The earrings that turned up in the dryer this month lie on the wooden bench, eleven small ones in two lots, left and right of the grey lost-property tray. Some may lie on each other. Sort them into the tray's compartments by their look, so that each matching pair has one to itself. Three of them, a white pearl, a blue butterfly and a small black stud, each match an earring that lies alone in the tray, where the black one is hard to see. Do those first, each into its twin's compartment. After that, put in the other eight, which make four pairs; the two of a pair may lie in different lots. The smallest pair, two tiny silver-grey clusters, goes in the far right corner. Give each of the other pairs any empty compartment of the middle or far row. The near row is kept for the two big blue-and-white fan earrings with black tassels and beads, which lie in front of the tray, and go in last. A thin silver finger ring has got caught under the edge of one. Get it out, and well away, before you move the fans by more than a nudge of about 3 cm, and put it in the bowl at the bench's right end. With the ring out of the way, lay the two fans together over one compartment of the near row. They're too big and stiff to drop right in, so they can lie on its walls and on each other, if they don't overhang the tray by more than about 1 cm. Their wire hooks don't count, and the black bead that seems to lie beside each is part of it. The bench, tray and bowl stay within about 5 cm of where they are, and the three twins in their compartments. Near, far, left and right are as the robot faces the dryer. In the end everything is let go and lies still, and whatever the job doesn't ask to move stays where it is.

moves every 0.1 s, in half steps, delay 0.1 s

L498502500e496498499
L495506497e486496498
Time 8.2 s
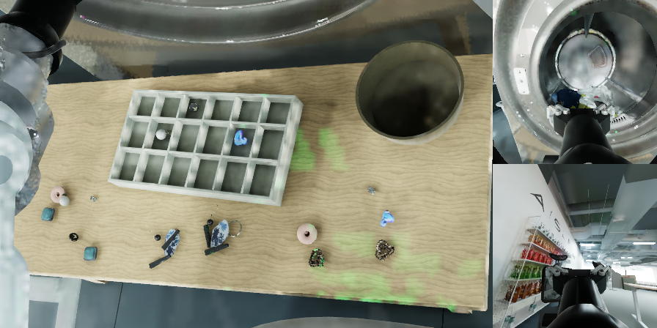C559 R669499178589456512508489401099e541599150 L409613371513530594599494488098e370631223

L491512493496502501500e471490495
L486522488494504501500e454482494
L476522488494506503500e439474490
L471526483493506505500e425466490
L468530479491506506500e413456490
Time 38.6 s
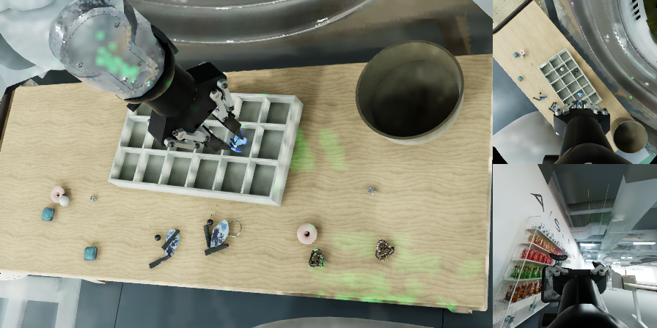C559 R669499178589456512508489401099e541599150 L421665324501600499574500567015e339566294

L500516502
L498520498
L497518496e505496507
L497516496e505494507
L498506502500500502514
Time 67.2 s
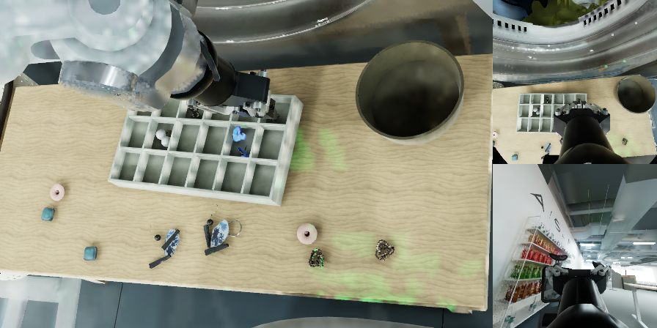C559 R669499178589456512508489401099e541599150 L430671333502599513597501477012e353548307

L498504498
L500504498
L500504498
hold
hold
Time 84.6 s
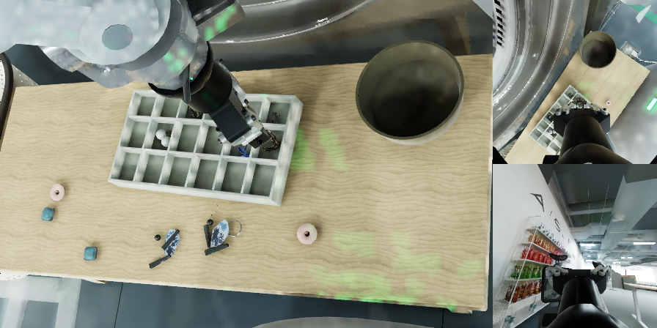C559 R669499178589456512508489401099e541599150 L429669325499600499545499411016e375521312

L498516498e558476504
L497506505503502504514
L503498508502502502508
L499500504500502500505
hold
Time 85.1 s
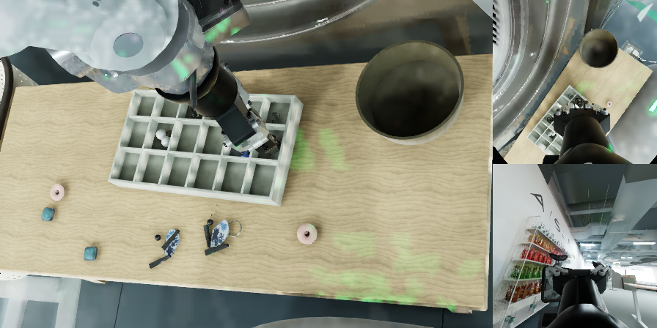C559 R669499178589456512508489401099e541599150 L430671325499600499545499410023e382519312

L496500503
hold
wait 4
L500482500
L500464500
L512454474502500500510e525444481
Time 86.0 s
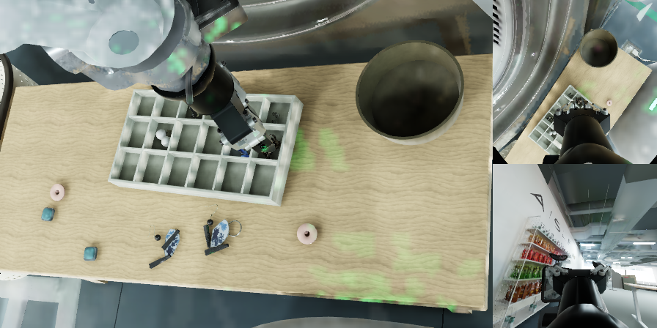C559 R669499178589456512508489401099e541599150 L429669325499600499544499410024e382517312

L521452446502500500510e535436478
L522472429500504502508
L525496433
L523508431
L515508447
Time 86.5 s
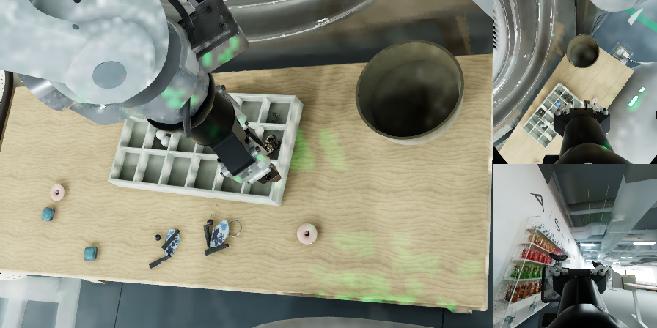C559 R669499178589456512508489401099e541599150 L433663313499600500546500411033e387509309

L513514455
L512518463
L511518458
L508516464e496528511
L509512470e488528512
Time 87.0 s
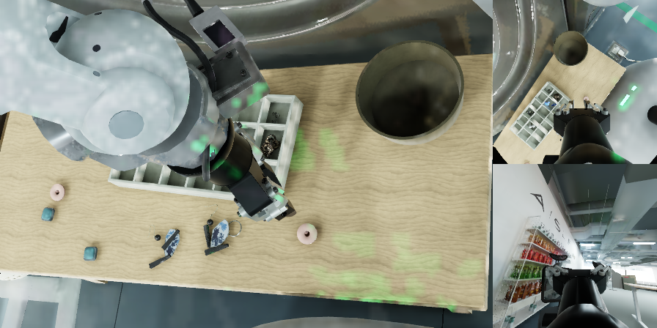C559 R669499178589456512508489401099e541599150 L436666305499600500545501411033e390512310

L507512472
L504510475
L504510477
L507510479
L507508479e491524508
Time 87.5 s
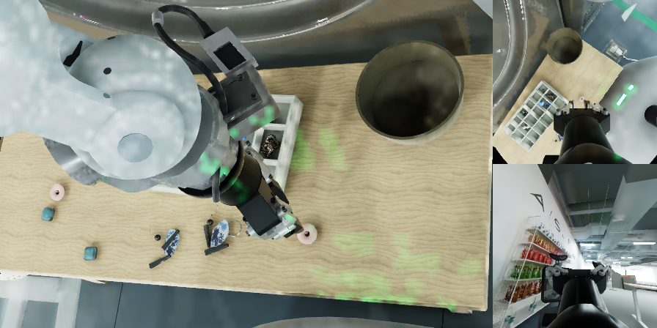C559 R669499178589456512508489401099e541599150 L437668301499600500545500411033e389516312

L505506483e487520506
L502504486
L501502492
L501500494
L503500493
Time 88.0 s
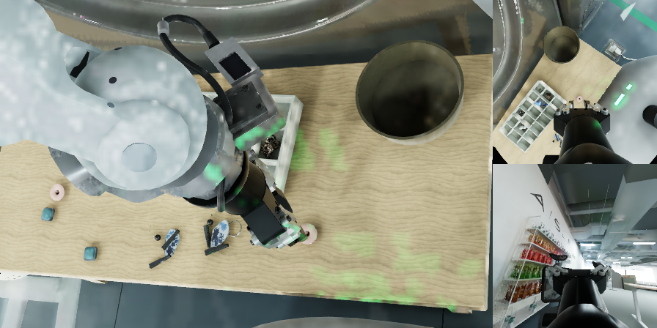C559 R669499178589456512508489401099e541599150 L437669299499600499545500411033e388518313

L503502495
L501502496
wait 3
L500516500
L500534500
L498536500
